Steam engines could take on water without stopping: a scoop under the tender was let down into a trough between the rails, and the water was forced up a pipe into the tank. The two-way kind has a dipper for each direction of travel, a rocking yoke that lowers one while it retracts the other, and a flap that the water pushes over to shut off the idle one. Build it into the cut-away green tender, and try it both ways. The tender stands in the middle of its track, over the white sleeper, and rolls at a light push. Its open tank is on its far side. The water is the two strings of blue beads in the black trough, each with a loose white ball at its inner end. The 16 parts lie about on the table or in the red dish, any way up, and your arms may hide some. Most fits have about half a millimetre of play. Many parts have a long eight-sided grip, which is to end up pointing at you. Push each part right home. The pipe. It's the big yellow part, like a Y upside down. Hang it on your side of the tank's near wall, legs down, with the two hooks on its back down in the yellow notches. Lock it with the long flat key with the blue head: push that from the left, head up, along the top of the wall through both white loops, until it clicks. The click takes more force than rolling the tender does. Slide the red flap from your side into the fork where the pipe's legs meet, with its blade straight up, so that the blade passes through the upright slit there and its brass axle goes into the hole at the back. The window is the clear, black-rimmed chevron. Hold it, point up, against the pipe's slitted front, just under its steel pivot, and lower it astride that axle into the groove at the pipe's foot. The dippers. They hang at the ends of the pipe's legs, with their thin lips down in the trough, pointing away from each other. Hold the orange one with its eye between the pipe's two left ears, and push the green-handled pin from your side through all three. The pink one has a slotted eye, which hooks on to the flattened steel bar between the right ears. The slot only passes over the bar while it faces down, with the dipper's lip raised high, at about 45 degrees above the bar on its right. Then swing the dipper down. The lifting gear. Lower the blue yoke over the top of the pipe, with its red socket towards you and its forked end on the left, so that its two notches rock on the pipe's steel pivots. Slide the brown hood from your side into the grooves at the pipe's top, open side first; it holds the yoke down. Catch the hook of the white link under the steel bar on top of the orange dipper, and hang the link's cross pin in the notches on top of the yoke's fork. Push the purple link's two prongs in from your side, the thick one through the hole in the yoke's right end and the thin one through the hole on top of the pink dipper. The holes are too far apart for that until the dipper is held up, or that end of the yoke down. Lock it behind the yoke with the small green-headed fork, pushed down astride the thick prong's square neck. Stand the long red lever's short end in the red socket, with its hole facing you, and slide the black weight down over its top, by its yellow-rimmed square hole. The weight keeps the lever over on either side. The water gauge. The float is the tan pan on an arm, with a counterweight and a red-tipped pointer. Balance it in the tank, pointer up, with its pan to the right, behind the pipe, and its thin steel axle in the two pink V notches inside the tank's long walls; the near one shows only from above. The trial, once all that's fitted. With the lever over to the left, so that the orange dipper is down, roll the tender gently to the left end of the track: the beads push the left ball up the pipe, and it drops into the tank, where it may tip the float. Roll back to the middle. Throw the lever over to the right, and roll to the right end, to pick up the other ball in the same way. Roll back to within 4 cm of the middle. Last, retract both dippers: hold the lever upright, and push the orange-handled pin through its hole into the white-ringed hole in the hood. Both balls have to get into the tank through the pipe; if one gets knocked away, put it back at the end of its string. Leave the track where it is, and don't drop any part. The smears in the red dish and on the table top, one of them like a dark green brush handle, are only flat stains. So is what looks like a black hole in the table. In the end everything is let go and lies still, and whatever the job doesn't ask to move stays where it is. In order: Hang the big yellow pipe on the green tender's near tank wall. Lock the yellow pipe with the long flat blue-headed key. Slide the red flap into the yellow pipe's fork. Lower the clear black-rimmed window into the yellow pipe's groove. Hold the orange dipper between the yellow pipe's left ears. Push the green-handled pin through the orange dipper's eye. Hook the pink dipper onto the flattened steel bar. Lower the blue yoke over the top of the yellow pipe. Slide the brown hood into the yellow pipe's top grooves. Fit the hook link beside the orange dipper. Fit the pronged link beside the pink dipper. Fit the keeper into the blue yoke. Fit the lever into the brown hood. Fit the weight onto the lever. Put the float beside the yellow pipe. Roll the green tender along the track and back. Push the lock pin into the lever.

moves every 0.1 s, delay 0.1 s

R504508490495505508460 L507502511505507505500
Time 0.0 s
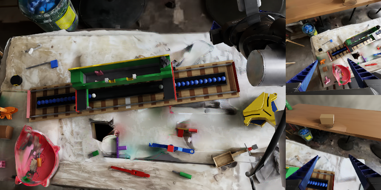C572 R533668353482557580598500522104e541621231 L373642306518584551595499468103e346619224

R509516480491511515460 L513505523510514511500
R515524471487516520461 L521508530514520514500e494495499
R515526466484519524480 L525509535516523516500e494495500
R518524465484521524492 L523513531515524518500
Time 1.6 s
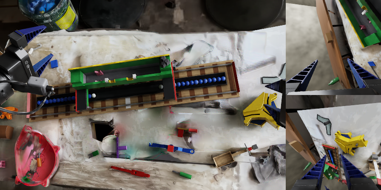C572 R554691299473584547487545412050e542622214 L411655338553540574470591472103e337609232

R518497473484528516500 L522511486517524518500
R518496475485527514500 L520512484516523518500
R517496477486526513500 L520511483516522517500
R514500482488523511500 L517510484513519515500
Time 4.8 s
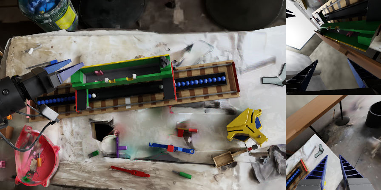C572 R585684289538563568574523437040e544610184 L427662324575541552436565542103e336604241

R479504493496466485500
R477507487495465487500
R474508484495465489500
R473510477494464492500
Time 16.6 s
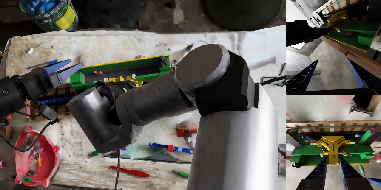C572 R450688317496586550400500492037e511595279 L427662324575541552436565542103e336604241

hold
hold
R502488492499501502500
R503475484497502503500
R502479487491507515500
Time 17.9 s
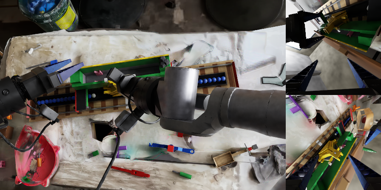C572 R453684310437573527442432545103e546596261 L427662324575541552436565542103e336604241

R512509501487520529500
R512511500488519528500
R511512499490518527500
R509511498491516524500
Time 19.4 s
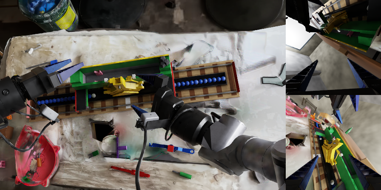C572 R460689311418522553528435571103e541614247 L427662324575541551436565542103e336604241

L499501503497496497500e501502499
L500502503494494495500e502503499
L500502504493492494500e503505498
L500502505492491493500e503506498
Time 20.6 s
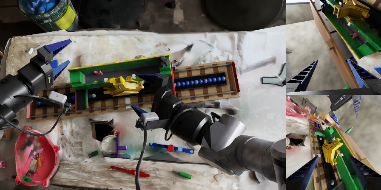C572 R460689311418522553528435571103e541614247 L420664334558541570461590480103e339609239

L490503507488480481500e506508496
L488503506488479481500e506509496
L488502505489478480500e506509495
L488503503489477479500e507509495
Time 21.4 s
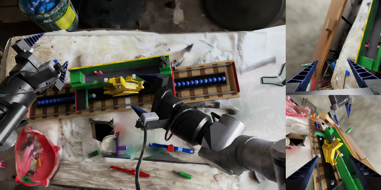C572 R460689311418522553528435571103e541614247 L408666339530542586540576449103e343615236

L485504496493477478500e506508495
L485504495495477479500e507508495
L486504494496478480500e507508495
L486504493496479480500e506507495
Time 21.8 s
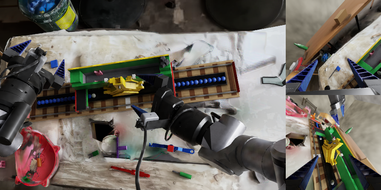C572 R460689311418522553528435571103e541614247 L400668338513544589576553463103e345617234

L486504493497480481500e506506495
L487504492497480482500e506506495
L488504491498481484500e506506496
L489503491499483485500e506505496
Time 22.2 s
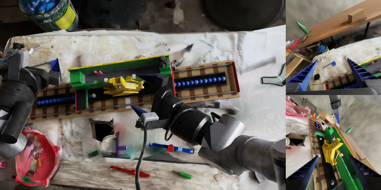C572 R460689311418522553528435571103e541614247 L393669336498547588595528487103e347620232

L490504491499484486500e505505495
L492503491500485488500e505505497
L494502492500488490500e505504497
L496503492499490491500e504504497
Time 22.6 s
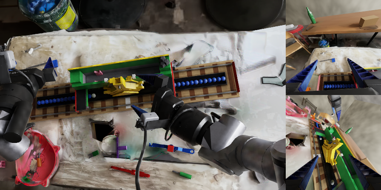C572 R460689311418522553528435571103e541614247 L388670333487549586599509510103e349621231

L496503494500491493500e503503497
L498502496500494495500e503502498
L500503496499497497500e502502498
L501501498e501501498
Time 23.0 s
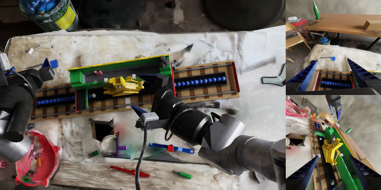C572 R460689311418522553528435571103e541614247 L386671331482551584598501520103e350622231

L502501499
L502501499
L502501499
L502501499
L502501499
L502501499
hold
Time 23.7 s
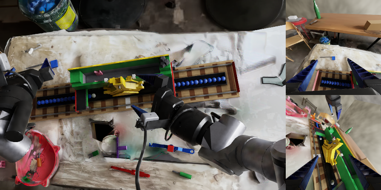C572 R460689311418522553528435571103e541614247 L386671331482551584598501521103e350622230

hold
L500506500500500499460
L500512500500500500460
L499516499500500501460
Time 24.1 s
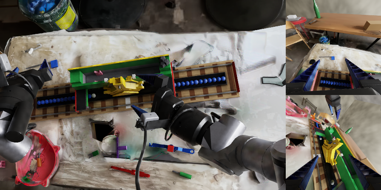C572 R460689311418522553528435571103e541614247 L386672331482551584598500521079e350622230

L501517499500500500476
L500512499499500500489
L500512499
L501514500
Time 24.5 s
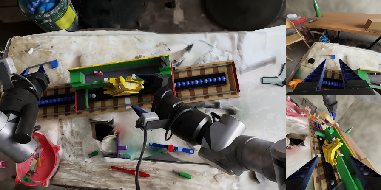C572 R460689311418522553528435571103e541614247 L386677331482551584598500521046e352624229

L501516499
L500515499
L500516499
L500517499
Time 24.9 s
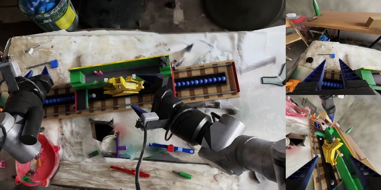C572 R460689311418522553528435571103e541614247 L386683331482551584598500521046e354625229

L500512499
L500511499
L501514500
L501516500
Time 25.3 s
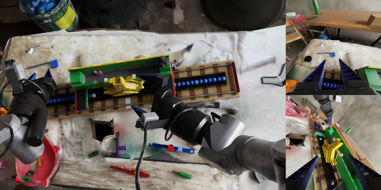C572 R460689311418522553528435571103e541614247 L386688331482551584598500521046e356626229

L500514500
L501512501
L501512501
L501507501
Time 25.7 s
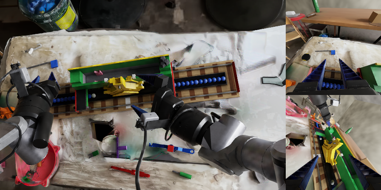C572 R460689311418522553528435571103e541614247 L386694330482552584598500522046e358627229

L501506502
L501507503
L501508503
L500507502
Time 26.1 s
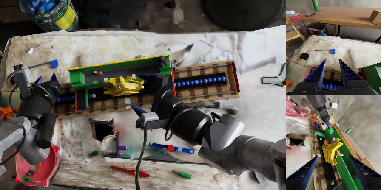C572 R460689311418522553528435571103e541614247 L386697331482552584598500522046e359628229

L501506502
L501506502
L501505503
L501504503
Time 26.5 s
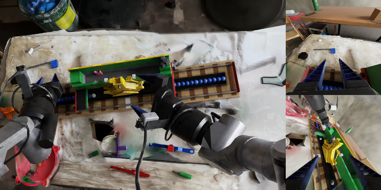C572 R460689311418522553528435571103e541614247 L386700331482552584598500522046e361629230

L501504502
L502503502
L501502502
L501502503
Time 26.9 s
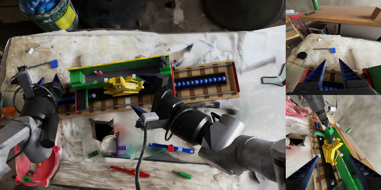C572 R460689311418522553528435571103e541614247 L386701332482552584598500522046e362629230

L501503502
L501502502
L501502503
L501502503
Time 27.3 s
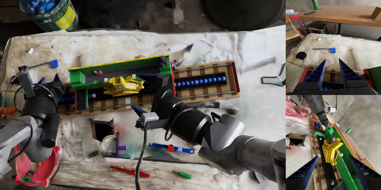C572 R460689311418522553528435571103e541614247 L386702332482552584598500522046e362629231

L501503503
L501503503
L501502503
L501502502
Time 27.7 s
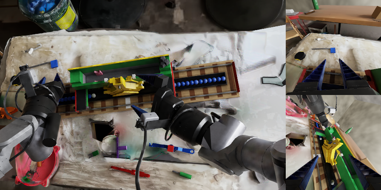C572 R460689311418522553528435571103e541614247 L385703333482552584598500522046e363630232

L501502502
L501502502
L502500502
L502500502
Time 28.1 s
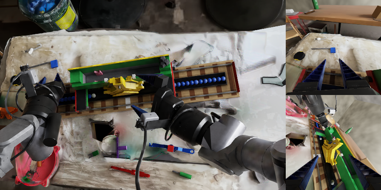C572 R460689311418522553528435571103e541614247 L385704333482552584598500522046e363630232

L502499501
L501499501
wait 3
L499503506
L497506511
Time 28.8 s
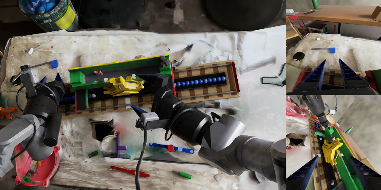C572 R460689311418522553528435571103e541614247 L386704334482552584598500521046e364630232

L497507513
L498505510
L498505510
L497506511500501500500
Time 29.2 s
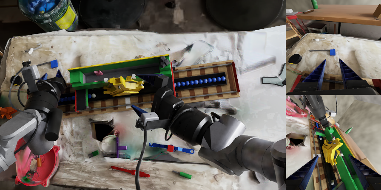C572 R460689311418522553528435571103e541614247 L385707338482552584598500521046e366630236

L496506513
L497504509
L499504509
L498506511
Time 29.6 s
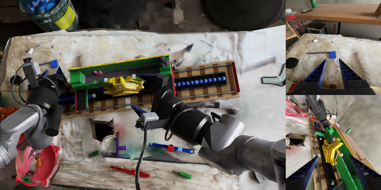C572 R460689311418522553528435571103e541614247 L384710342483552584598500520046e368630240

L498503509
L498502505
L500502504
L500501503500500499460
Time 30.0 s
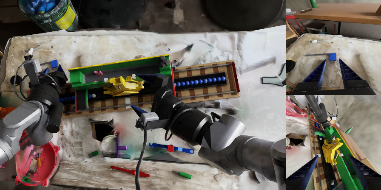C572 R460689311418522553528435571103e541614247 L383711345483552584598500520046e370630242

L500500502500500499460
L500499501500500500469
L499499501501500500478
L499499501501500500478
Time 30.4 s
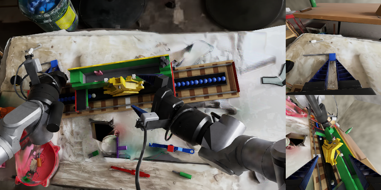C572 R460689311418522553528435571103e541614247 L383711345483552584598500520023e370630242

L499501500500500500478
L500495500
L500488500
L497484501
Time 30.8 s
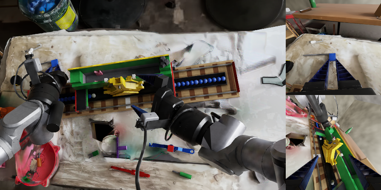C572 R460689311418522553528435571103e541614247 L384710345484552584598499520023e370630242

L496486500
L497486500
L496485500
L496485501
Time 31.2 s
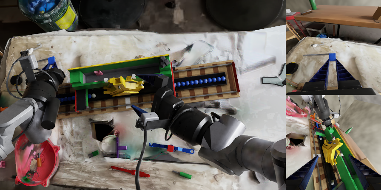C572 R460689311418522553528435571103e541614247 L384704345484552584598499520023e366629241

L497487501
L497493500
L496498500
L495500499
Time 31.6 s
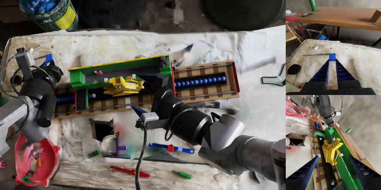C572 R460689311418522553528435571103e541614247 L385700345484552584598499519023e363628240

L495500499
L496500500
L496499500
L496499500
L496499500
L496500500
L496500500
L497500500
L497500500
L497500500
L497500500
R503491506500501498460 L502485504502503501490
R506482511500502496460 L507471509504507501490
R511470522500504493460 L516459513506511500490
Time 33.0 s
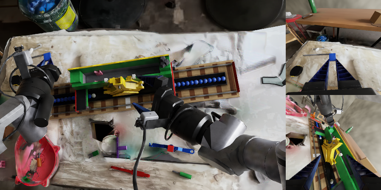C572 R461687312419525553527435571079e544612246 L384696347486550585599500517023e361626240

R513464527499504491460 L522454514508514500490
R514465528498504491467 L527452516509517501490
R513472527498504491484 L529453516509519501490
R509482519499503494500 L532452515510521501490
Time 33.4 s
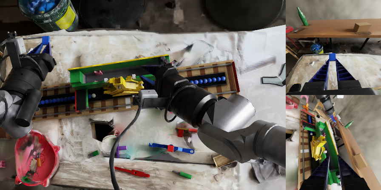C572 R468676322427538557522434572027e553604244 L393677352504540592600500495023e352620241

R507488512499503497500 L534453513511522502490
R507493510498503497500 L535455510511523503490
R508491512498503497500e494520478 L536454509511524504490
R517486522497505493500 L537455504511527505490
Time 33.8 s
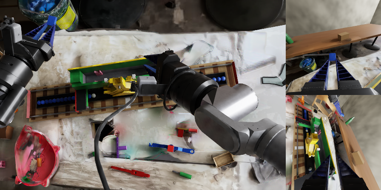C572 R471672328432544558519434573025e553608237 L408659356534526590593506463023e346613245

R524481531495506489500 L538456500511529506490
R531475537491507486500 L535461495511530508490
R533474538488507484500 L536463491511532510490
R527476530484505485500e492477546 L531471485511531512490
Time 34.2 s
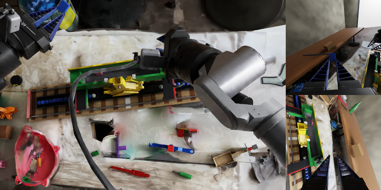C572 R482666339446563556515442580025e550609241 L424642353569518569566523428023e343607250

R522483521480503487500 L527476481511531514490
R505489507478498494500 L521486476510530516490
R494495496477495498500 L516491475510530518490
R483506486478492502500 L510501472509529520490
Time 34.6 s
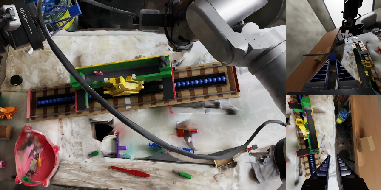C572 R488661343456584532509469595025e544600259 L435634343590527535520546413023e344600259

R476511482481490506500 L505504473510528521490
R478521481485492507500 L498510472510526523490
R481526484488493506500e475499514 L494513473511524524490
R484529487492495504500e477500511 L489518474512523525490
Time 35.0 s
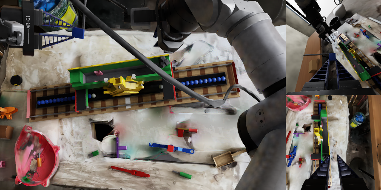C572 R478667336445584503496494600025e533599269 L435638331584553505469557424023e346590268

R487529494496497502500 L485521475513522526490
R487525495497498501500 L480523478514520528490
R488520498 L478524479515519528490
R495510501 L476525482516516528490
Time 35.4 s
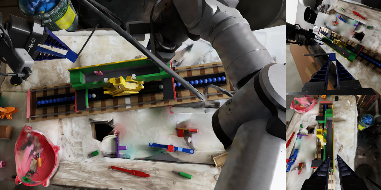C572 R471678333442582495492500600025e524600273 L427647322557582498428549452023e346581271

R500503500 L475526485518514528490
L477524487518512525490
L479524488517510522490
L481524491516508519490
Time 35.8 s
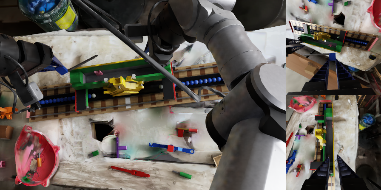C572 R470680333442582495492500600025e522600273 L415658319523596517406526477023e345577272

Re504495502 L485525492515507517490
Re504494502 L490530490513505515490
L491534490512504513490
L496536491509503510490
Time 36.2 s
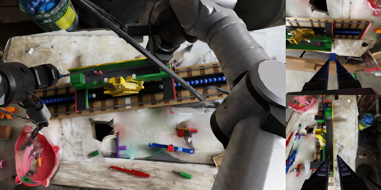C572 R471680333443582495492500600025e523599274 L408668319502591541401507489023e347583272

L501538492506502507490
L504532496503501504490e516519505
L505526496e514511506
L506511501
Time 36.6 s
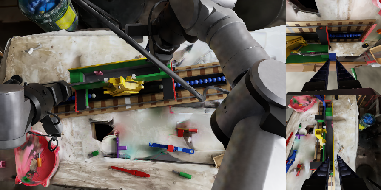C572 R471680333443582495492500600025e523599274 L407682317495587548400499491023e352593272

L504504500
L502501500
L503501499
L503501499
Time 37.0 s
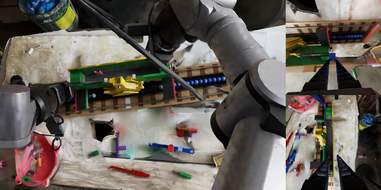C572 R471680333443582495492500600025e523599274 L408684317495587549400499491023e354594273

L502500499
L502500499
L502501499
L502501499
L502500499
L502500499
L502501499
L502501499
R498504500 L502500499
R497508500 L502500499
R497509499 L502501499
R498506500 L502501499
R498506500 L502500499
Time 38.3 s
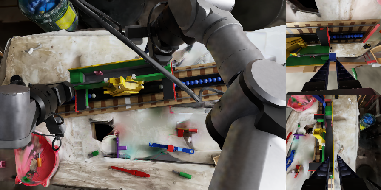C572 R470682333443582496492500600025e521600274 L408684317495587549400499491023e354594273

R497507499 L502500499
R498508499 L502501499
R498507499 L502501499
R499504500500501500475 L502500499
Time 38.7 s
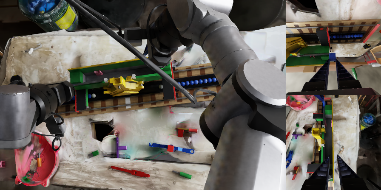C572 R469685333443582496492500600025e519600274 L408684317495587549400499491023e354594273

R500501500500501500475 L502500499
R500501498500500500490 L502501499
L502501499
L502500499
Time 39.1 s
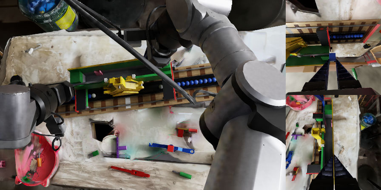C572 R468685333442582496492499600004e519601274 L408684317495587549400499491023e354594273

L502500499
L502501499
L502501499
L502500499
L502500499
L502501499
L502501499
L502500499
L502500499
L502501499
L502501499
L502500499
L502500499
L502501499
L503501499501501499490
L504501500503502499490
L503501498
